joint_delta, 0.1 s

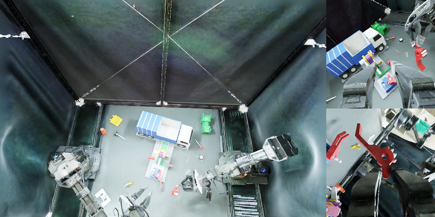R joints 19 -19 60 -10 -18 -118, -137 -106 182, -36 84 -40, -67 7 74, 11. L joints -49 17 -1 73 93 -89, -162 50 285, 72 -64 -25, -69 -65 -31, 23. Camera -218 11 1257, 44 -2 -90, 3 -100 3

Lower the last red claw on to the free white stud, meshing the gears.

R435522511361368525489 L500500500500500500499
